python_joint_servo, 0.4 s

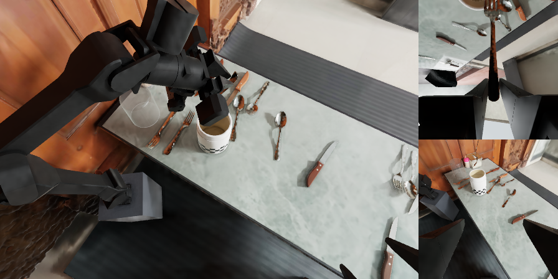R joints 1 59 84 -65 0 0, 153 -158 337, 44 63 -64, 82 -58 -1, 86. L joints 29 78 92 -52 11 -160, 334 192 337, 63 -48 -61, 69 71 15, 13. Camera 68 81 710, 32 19 -93, 51 -86 0
right.servo_j([0.014, 1.033, 1.470, -1.136, -0.008, 0.000])
right.gripper.move(0.086)
left.servo_j([0.511, 1.370, 1.605, -0.903, 0.194, -2.795])
left.gripper.move(0.013)

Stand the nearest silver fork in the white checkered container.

left.servo_j([0.563, 1.328, 1.536, -0.819, 0.256, -2.858])
left.gripper.move(0.000)
